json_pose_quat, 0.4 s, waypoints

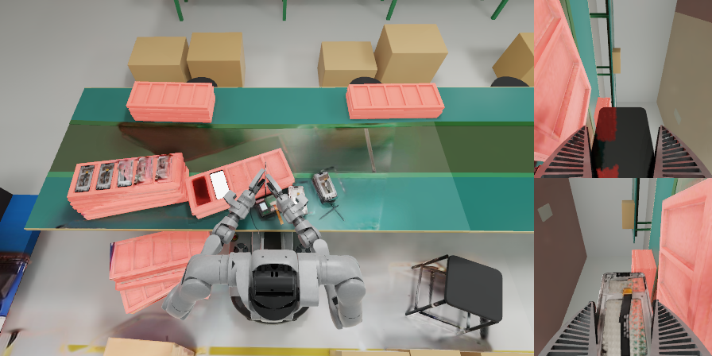R 498 18 194, 84 55 0, 0 -1 -100, 74. L 523 48 195, 86 -52 2, -1 1 100, 87. Camera -193 6 1461, 49 1 -87, 1 -100 -1
{"right": {"position": [0.498, 0.018, 0.194], "rotation": [0.621, -0.624, 0.334, -0.337], "gripper": 0.074}, "left": {"position": [0.523, 0.048, 0.195], "rotation": [0.621, 0.611, 0.346, 0.349], "gripper": 0.087}}

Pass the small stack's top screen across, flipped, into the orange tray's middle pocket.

{"right": {"gripper": 0.068}, "left": {"position": [0.524, 0.045, 0.194], "rotation": [0.619, 0.613, 0.345, 0.350], "gripper": 0.078}}
